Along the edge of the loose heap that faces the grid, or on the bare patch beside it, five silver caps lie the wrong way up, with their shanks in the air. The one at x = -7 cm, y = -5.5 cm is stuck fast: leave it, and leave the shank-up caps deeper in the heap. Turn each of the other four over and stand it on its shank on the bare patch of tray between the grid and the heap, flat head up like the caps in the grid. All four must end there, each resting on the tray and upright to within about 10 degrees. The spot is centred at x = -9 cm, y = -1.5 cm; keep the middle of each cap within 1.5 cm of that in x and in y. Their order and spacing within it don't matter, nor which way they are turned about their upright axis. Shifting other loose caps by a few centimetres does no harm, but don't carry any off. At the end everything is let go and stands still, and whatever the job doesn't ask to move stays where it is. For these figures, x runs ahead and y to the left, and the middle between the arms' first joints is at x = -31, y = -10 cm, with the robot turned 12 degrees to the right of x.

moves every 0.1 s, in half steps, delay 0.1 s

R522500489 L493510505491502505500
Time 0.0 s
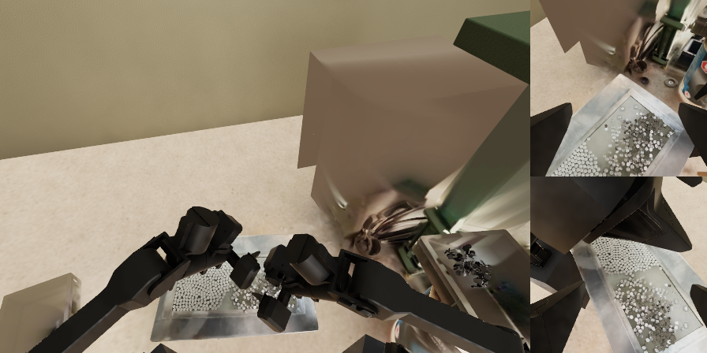C548 R496644304432566532543501590086 L486640323554563556571502430087

R544500478 L484520510484504510500
R569500467 L480540509477504519500
R584500462 L481552505474502525500
R591500456 L482572497472498528500
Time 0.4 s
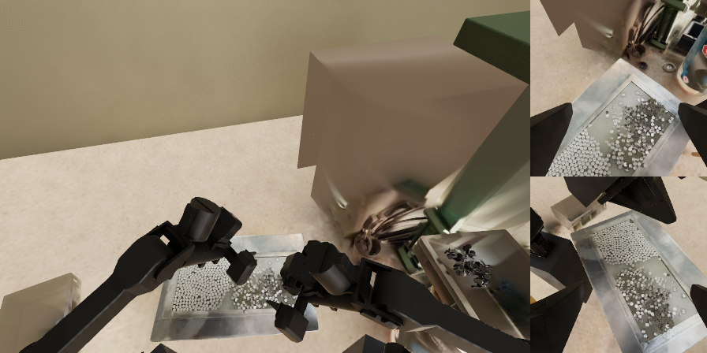C548 R504644300432566532543501590086 L483644325551571549570500428086

R591500456 L479588491469492532500
R576500464 L478606485465484533500
R561500472 L476616482461476535500
R533500484 L477622479459470533500
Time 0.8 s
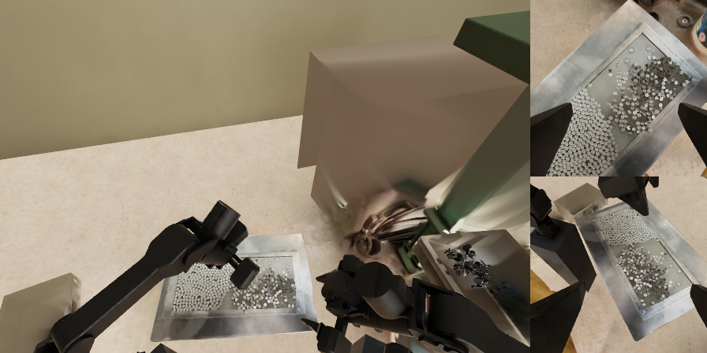C548 R522643291432566532543501590086 L479664323527591530575500433086

R511500495 L477622477457466530500
L481614477458464526500
L487604480458462524500
L492586485461464519500
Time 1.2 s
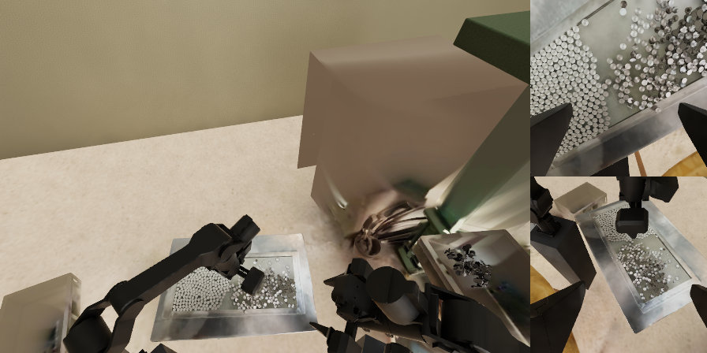C548 R525643290432566532543501590086 L474688318502600506588501453086

L496570487464468513500
L499548492471474508500
L501536496477478507500
L502516498487488504500
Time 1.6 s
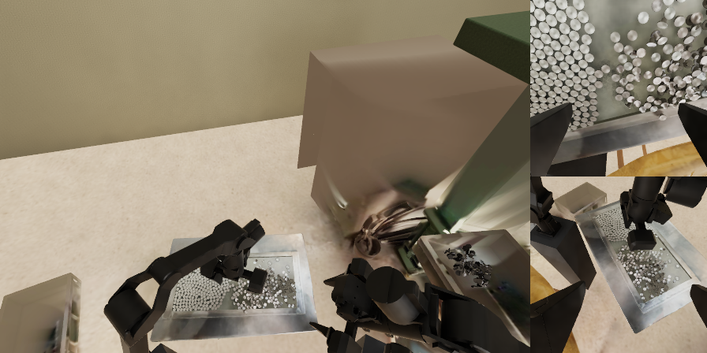C548 R525643290432566532543501590086 L473701316495598483596500473086

L500504498496496501500
hold
hold
hold
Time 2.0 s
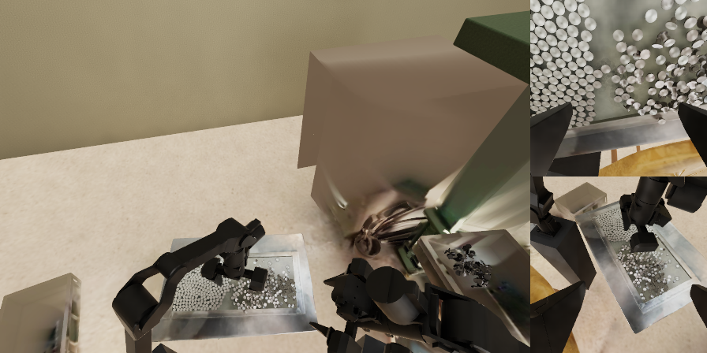C548 R525643290432566532543501590086 L473702316494598479597501477086

hold
L501502496498480498460
L503502494497458493460
L507510481489432494460
L510516471484418496462
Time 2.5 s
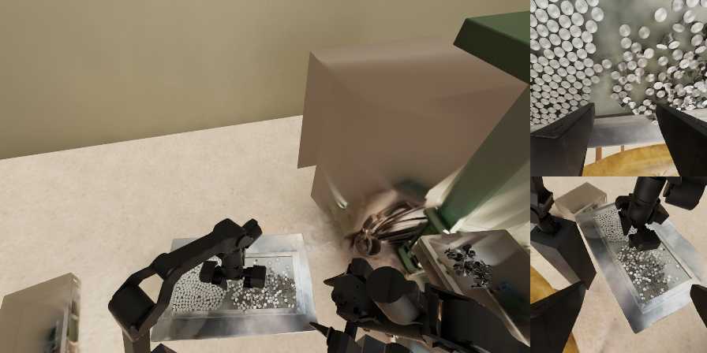C548 R525643290432566532543501590086 L474703314500597476600499496039

L511522463482412495484
L511524465483414493494
L507520477487428492505
L504518486489440492500
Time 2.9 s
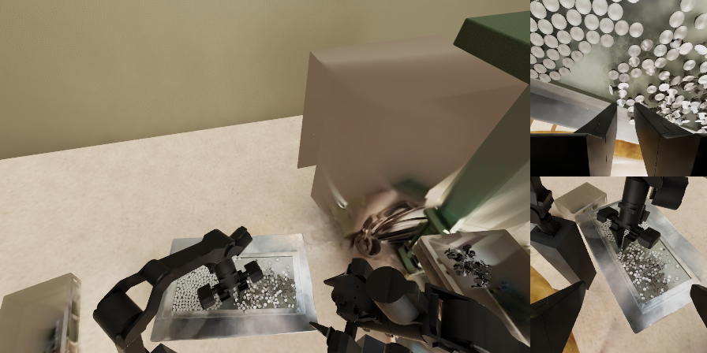C548 R525643290432566532543501590086 L476707308519594471585499552012

L503510496495468495500
L500504498498490498500
hold
hold
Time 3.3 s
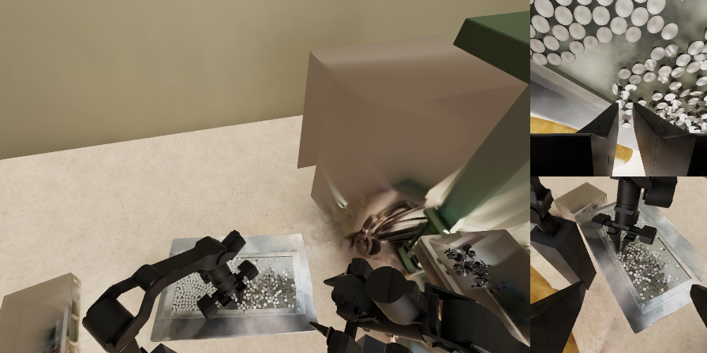C548 R525643290432566532543501590086 L476708307527592473573498568011

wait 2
L502502502
L501504504
L502504502
L500506500
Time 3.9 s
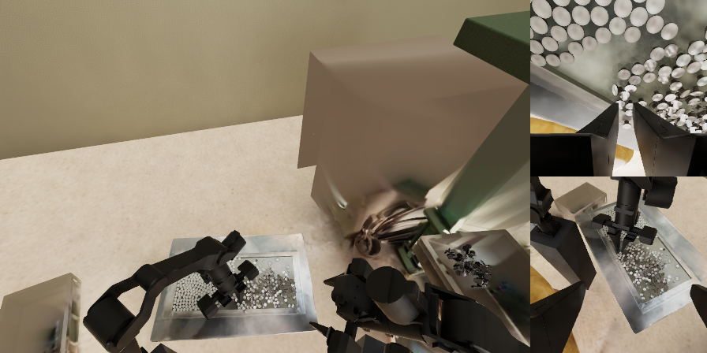C548 R525643290432566532543501590086 L477709307527592473574498568011

L500506500
L500506500
L500504500
hold
